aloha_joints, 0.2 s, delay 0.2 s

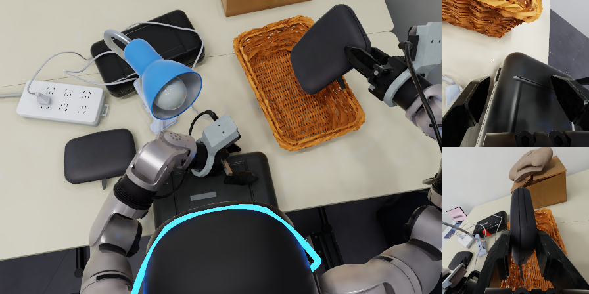R joints -29 -65 -26 5 90 62 0, 367 -249 236, 88 38 -27, 25 -87 -42, 28. L joints -51 18 -30 -3 -29 72 -46, 251 -60 60, -4 -81 -58, -88 -25 41, 81. Camera 72 10 689, 33 -4 -94, -12 -99 0
[-0.898, 0.320, -0.521, -0.055, -0.508, 1.252, -0.805, 0.99, -0.503, -1.134, -0.453, 0.085, 1.577, 1.079, 0.001, 0.34]

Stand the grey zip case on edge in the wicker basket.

[-0.795, 0.207, -0.487, -0.261, -0.526, 1.431, -0.645, 1.00, -0.618, -1.212, -0.316, 0.079, 1.394, 1.069, -0.007, 0.00]
